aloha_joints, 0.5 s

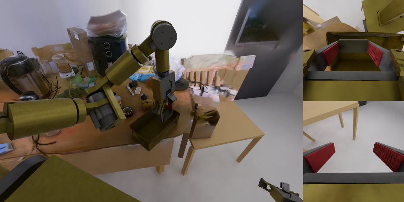R joints -102 91 -104 100 -21 -45 -159, 553 -434 -235, 72 -4 -69, -2 -100 4, 83. L joints -151 -104 129 -77 -44 123 47, 485 144 99, -4 -14 -99, -95 32 0, 64. Torso joints 54. Base. Head 24 42. Camera 53 23 578, 68 30 -66, 41 -91 0
[-2.629, -1.819, 2.255, -1.345, -0.760, 2.154, 0.826, 0.77, -1.778, 1.581, -1.820, 1.744, -0.362, -0.783, -2.769, 1.00, 0.054, 0.000, 0.000, 0.000, 0.413, 0.731]

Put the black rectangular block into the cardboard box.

[-2.585, -1.761, 2.321, -1.406, -0.805, 2.109, 0.790, 0.69, -1.778, 1.581, -1.820, 1.744, -0.362, -0.783, -2.769, 1.00, 0.054, 0.000, 0.000, 0.000, 0.413, 0.731]
